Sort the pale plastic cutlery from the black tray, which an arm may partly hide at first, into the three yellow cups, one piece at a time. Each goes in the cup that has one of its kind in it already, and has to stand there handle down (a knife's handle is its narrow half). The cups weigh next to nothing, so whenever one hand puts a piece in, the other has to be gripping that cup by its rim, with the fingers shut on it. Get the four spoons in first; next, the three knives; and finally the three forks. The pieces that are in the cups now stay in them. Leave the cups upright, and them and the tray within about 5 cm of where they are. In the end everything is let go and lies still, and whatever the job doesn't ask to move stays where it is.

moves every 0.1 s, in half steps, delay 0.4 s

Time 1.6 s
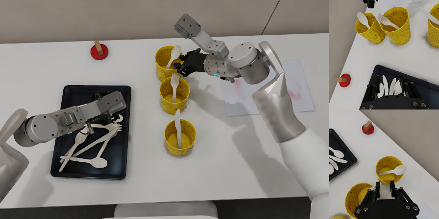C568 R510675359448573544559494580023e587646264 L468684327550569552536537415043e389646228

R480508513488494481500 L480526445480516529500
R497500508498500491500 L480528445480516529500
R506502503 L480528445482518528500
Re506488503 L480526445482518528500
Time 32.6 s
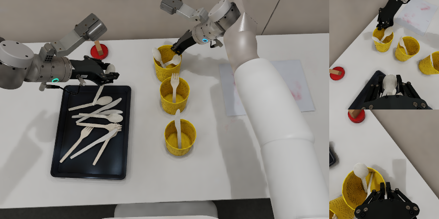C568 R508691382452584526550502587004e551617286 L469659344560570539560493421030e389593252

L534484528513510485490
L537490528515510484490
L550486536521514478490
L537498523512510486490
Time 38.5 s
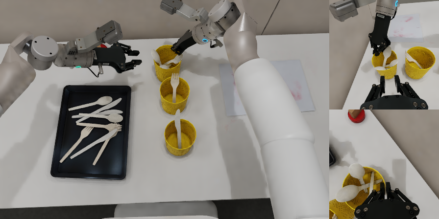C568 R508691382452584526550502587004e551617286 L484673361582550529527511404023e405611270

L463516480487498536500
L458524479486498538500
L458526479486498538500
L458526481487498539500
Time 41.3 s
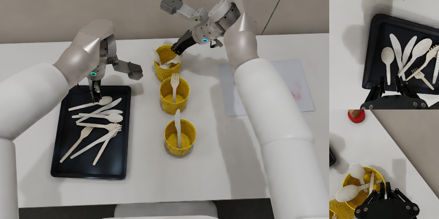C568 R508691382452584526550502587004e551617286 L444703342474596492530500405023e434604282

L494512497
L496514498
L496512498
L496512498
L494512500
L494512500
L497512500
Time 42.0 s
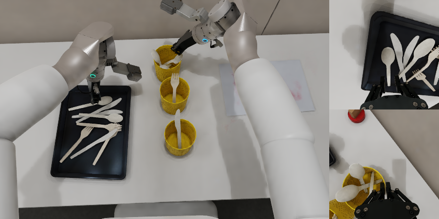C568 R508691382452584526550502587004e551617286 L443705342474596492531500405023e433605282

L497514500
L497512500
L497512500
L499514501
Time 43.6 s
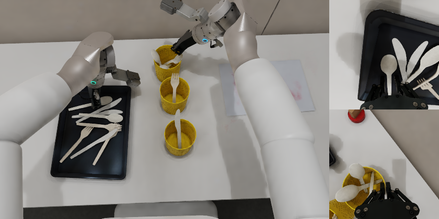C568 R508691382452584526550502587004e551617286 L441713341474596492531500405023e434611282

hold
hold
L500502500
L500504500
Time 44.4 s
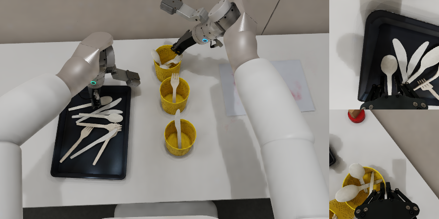C568 R508691382452584526550502587004e551617286 L441713341474596492531500405023e433612282

L501502499500502500490
L501502499500500500490
L501502499500500500490
L501488499
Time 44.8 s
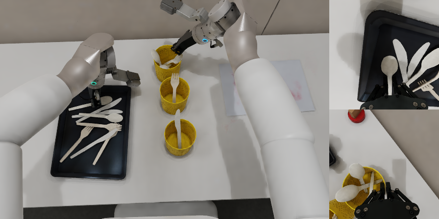C568 R508691382452584526550502587004e551617286 L441714341474596492531501405010e433612282

L501472499
L499454501
L496446504
L497444503
L497446503
L496466504
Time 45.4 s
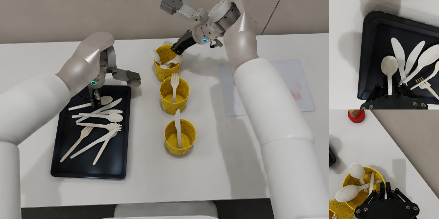C568 R508691382452584526550502587004e551617286 L442711341474596492530500405010e432610282

L494486503
L497496500
L496496501
L496496501
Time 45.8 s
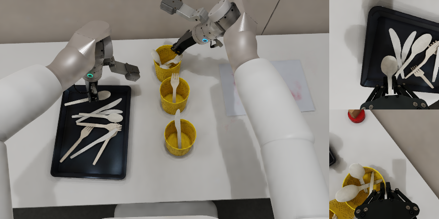C568 R508691382452584526550502587004e551617286 L442702341474596492530501405010e430604282

L497496503
hold
hold
hold
hold
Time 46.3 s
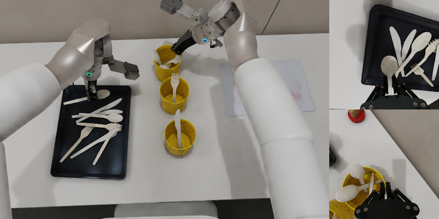C568 R508691382452584526550502587004e551617286 L442701341474596492530501405010e430603281

L515486505503500492490
L531474510505502482490
L553454519508502471490
L567444525513502464490
L574436527514502460490
L574436524513502461490
L573436526513504461490
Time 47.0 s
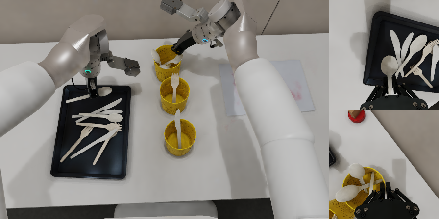C568 R508691382452584526550502587004e551617286 L445697343481598495530501405010e427601280

L573438526513504461490
L571440527513502461490
L573440526513502461491
L570446523513502461490
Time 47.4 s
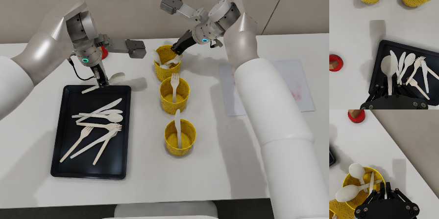C568 R508691382452584526550502587004e551617286 L459685348508600504529501404010e420598277

L568450524513502461490
L566456524513502461490
L564460525513502461490
L561468525512502459490
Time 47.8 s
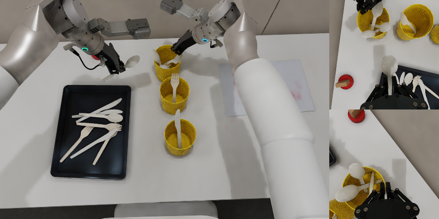C568 R508691382452584526550502587004e551617286 L473673353534593513528502404010e415599275

L560474526510502461490
L553486528511502462491
L553494530513502461490
L550510530510502461490
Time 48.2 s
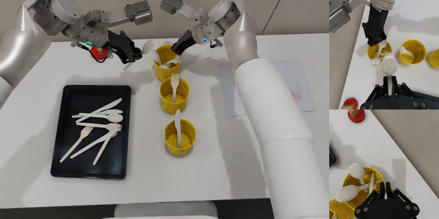C568 R508691382452584526550502587004e551617286 L487664359559579520527504404010e412603274

L545522532510500461490
L533546530507500469490
L519566526505500479490
L509548516502498487490
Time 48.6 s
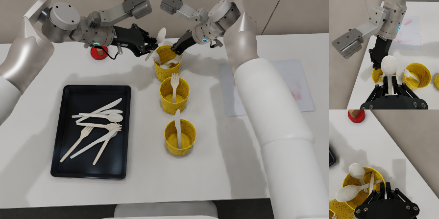C568 R508691382452584526550502587004e551617286 L498660365578558525526506404010e414612275

L501542510500498494490
L495538510
L495544507
L496530504
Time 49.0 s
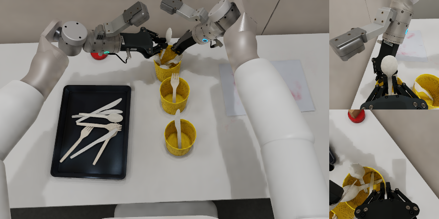C568 R508691382452584526550502587004e551617286 L504669370587541527526506404010e421623277

L497524503
L497524503
L499526501
L497522500
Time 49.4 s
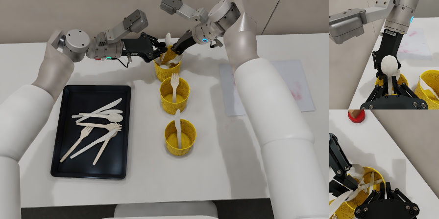C568 R508691382452584526550502587004e551617286 L503676372588539527527506404010e426627278

L496518501
L497518503
L499518501
L499518501
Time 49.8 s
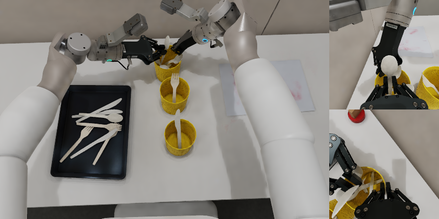C568 R508691382452584526550502587004e551617286 L503679372588539527527506404010e429629278

L500512500
L500506500
hold
hold
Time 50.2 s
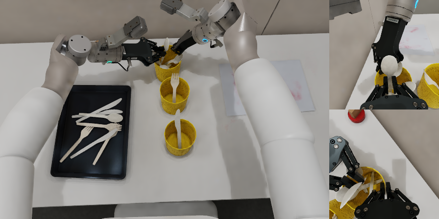C568 R508691382452584526550502587004e551617286 L502682373588539527527506404010e432630278

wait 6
L500498500499500499526
L500498500499500499527
L500500500500500500521
L500500500500500500505
hold
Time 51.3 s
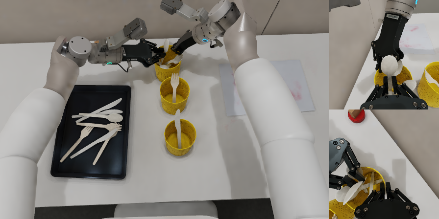C568 R508691382452584526550502587004e551617286 L502684373588539527527506404010e433631278

hold
hold
L485488495500502503500
L469478490498502507500
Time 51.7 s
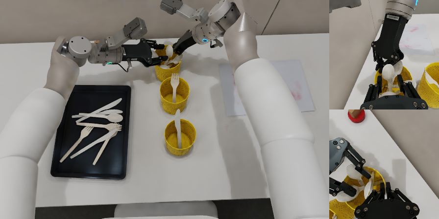C568 R508691382452584526550502587004e551617286 L502683373588539527527506404035e433631278

L445460485500504511500
L436450478499506514500
L433458469499508520465
L439472461498510524465
L451482461498510521476
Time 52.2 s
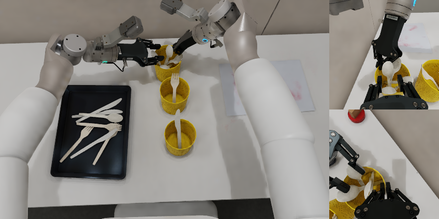C568 R508691382452584526550502587004e551617286 L498681371587542526526505404035e427628278

L452492460498510524500
L451502450496512528500
L462502459498510524500
L462508459498510524500
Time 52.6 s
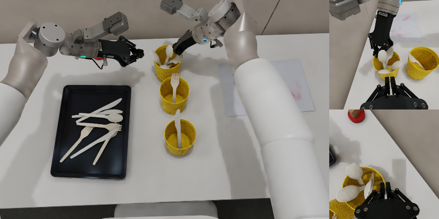C568 R508691382452584526550502587004e551617286 L485675365582554520520507402002e414620274

L457516450495512530500
L463512460496508522500
L468518462498508524500
L459532456496508531500
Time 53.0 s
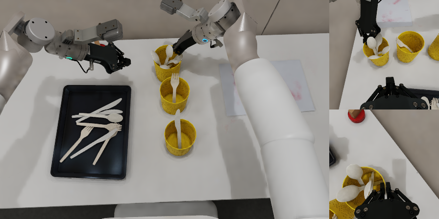C568 R508691382452584526550502587004e551617286 L476675356572568514512507401000e407613271

L469524463498508524500
L472530466498508524500
L465544462497506530500
L472540466498506524500
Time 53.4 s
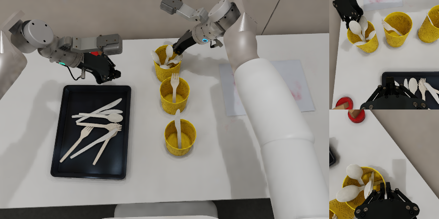C568 R508691382452584526550502587004e551617286 L469679349561578508505506400000e403609269

L474542469498506524500
L470548470498506527500
L476546468498506524500
L487526482499502514500
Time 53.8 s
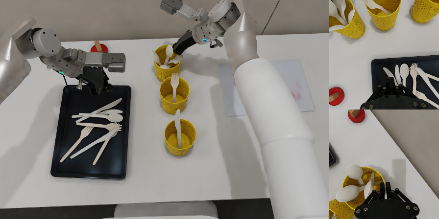C568 R508691382452584526550502587004e551617286 L462687341544590503499504400000e402606267

L489522485500502511500
L488524487498504513500
L488524484498504513500
L491520487500502511500
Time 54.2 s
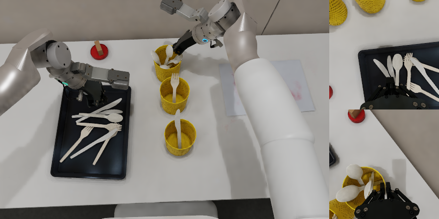C568 R508691382452584526550502587004e551617286 L456696335529596501495502400000e402606268

L491518490500502508500
L492514491498502507500
L492514491500502506500
L493514490500502506500
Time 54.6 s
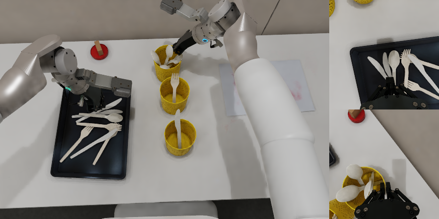C568 R508691382452584526550502587004e551617286 L454700333521598499493501400000e403606268

L493514490498500507500
L495512494500500506500
L499506496
L497504497
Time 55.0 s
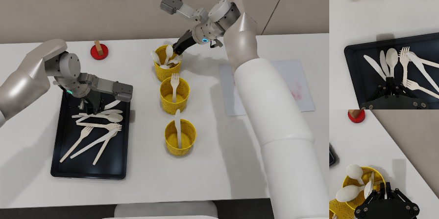C568 R508691382452584526550502587004e551617286 L453702331517598499492501400000e403606269

hold
hold
hold
L499504499
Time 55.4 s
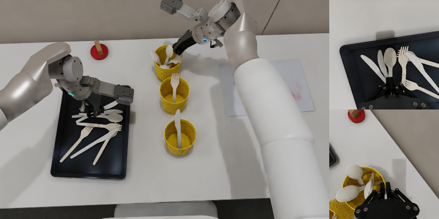C568 R508691382452584526550502587004e551617286 L452704330514599499492500400000e403606269

L500508500
L501512499499502501500
L501514499
L503510500
L503512500500502500500
L503514500
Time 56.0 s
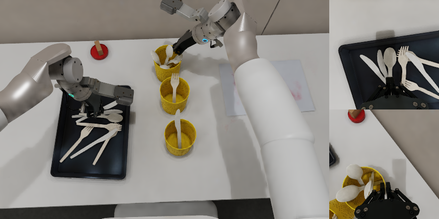C568 R508691382452584526550502587004e551617286 L452705330514599499492500400000e403606269

L501510499
L503510500500502500500
L504512502
L503510500
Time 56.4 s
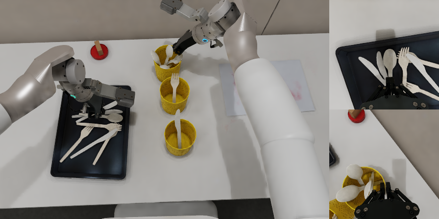C568 R508691382452584526550502587004e551617286 L452707330514599498490500400000e404607270

L500510500
L501512501
L501512501
L501510501
